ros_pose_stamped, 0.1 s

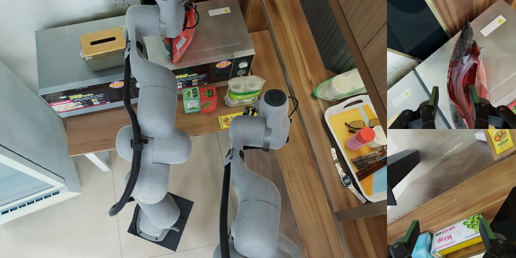R 376 -128 351, 0 -17 -99, 100 4 -1, 86. L 699 394 547, 53 17 -83, -1 -98 -21, 46. Camera -111 11 1589, 32 12 -94, 35 -94 0
right_pose: {position: {x: 0.3761, y: -0.1279, z: 0.3509}, orientation: {x: 0.690, y: 0.719, z: -0.061, w: 0.059}}
right_gripper: {position: 0.0855}
left_pose: {position: {x: 0.6994, y: 0.3937, z: 0.5474}, orientation: {x: -0.956, y: 0.035, z: -0.273, w: 0.099}}
left_gripper: {position: 0.0463}

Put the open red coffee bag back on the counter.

right_pose: {position: {x: 0.3759, y: -0.1281, z: 0.3507}, orientation: {x: 0.690, y: 0.719, z: -0.061, w: 0.059}}
right_gripper: {position: 0.0854}
left_pose: {position: {x: 0.7060, y: 0.3969, z: 0.5492}, orientation: {x: -0.953, y: 0.034, z: -0.285, w: 0.102}}
left_gripper: {position: 0.0055}
